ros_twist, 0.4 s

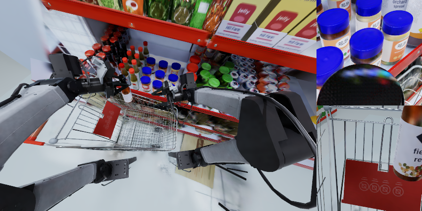R 290 -31 151, 0 98 -18, 100 0 0, 71. L 358 109 213, 40 -84 -38, -90 -44 3, 38. Camera 57 1 555, 44 -10 -89, -12 -99 6

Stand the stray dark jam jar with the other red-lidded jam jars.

right_twist: {linear: {x: -0.003, y: -0.053, z: 0.017}, angular: {x: 0.00, y: 0.00, z: -0.03}}
right_gripper: {position: 0.071}
left_twist: {linear: {x: 0.144, y: 0.245, z: 0.050}, angular: {x: 0.01, y: -0.02, z: 0.81}}
left_gripper: {position: 0.000}
